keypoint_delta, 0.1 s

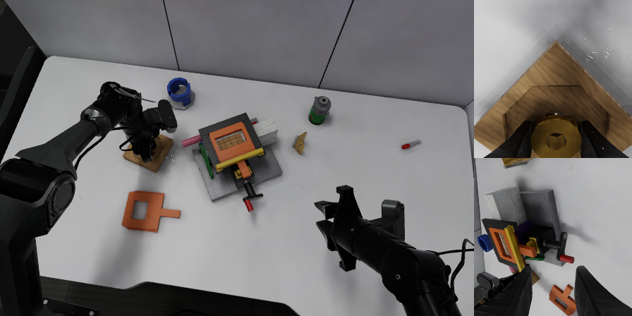R 160 654 159, -31 79 53, 10 59 -80, 31. L -230 840 382, 0 100 0, 35 0 -94, 36. Camera 870, 0 92 38, 100 0 0

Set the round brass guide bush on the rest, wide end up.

R500500500499497504500503496 L502498500503501488494501511
